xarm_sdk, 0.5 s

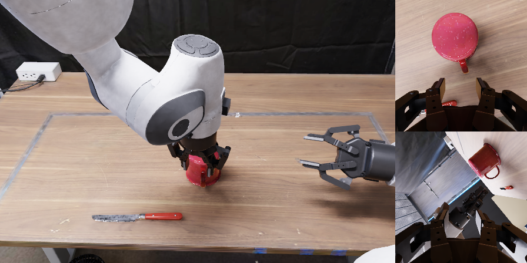R 420 -229 169, 24 97 0, -63 15 -76, 43. L 429 9 109, 18 1 -98, -29 -96 -6, 47. Camera -89 -8 651, 76 2 -65, 2 -100 -1
right.set_servo_cartesian([420.3, -228.7, 169.0, -90.3, 40.1, -14.1])
right.set_gripper_position(425)
left.set_servo_cartesian([428.8, 8.7, 109.5, -176.4, -9.6, -17.4])
left.set_gripper_position(471)

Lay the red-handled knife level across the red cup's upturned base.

right.set_servo_cartesian([420.2, -228.9, 169.2, -90.2, 40.1, -14.0])
left.set_servo_cartesian([390.2, 74.5, 104.8, -175.8, -4.1, -44.5])
left.set_gripper_position(466)
